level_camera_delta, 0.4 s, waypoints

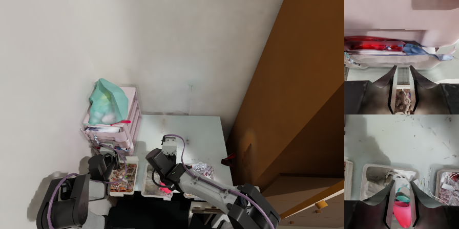R -31 752 379, -5 61 79, 100 6 2, 24. L -291 813 451, 6 31 95, 100 -1 -6, 19. Camera 868, 0 74 67, 100 1 0

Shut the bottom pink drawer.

R527515462491505491501 L500485522508499501501
